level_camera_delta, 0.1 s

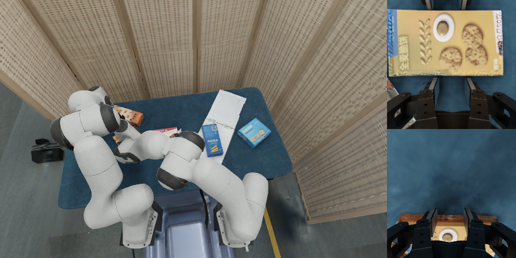R -396 1108 546, -17 96 22, -78 1 -62, 36. L -477 1114 636, 17 96 -23, -78 -1 -63, 35. Camera 1135, 1 87 50, 100 -1 0

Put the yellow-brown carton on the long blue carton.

R494507505501497501499 L510499490502500500501
